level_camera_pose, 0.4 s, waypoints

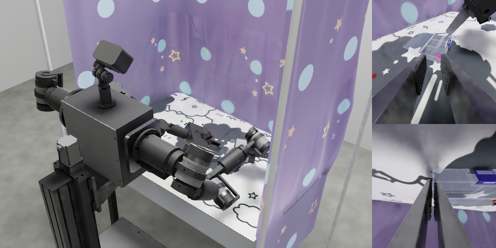R 316 1232 1531, 18 82 54, -95 1 30, 2. L 146 1200 1565, 84 52 16, 14 9 -99, 20. Camera 1260, 0 56 83, 100 0 0
R579808633518582554405501530002 L537800641584552516514509401020

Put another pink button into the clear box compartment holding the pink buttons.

R580808633518582554405501530000 L512803648568569525534501406019
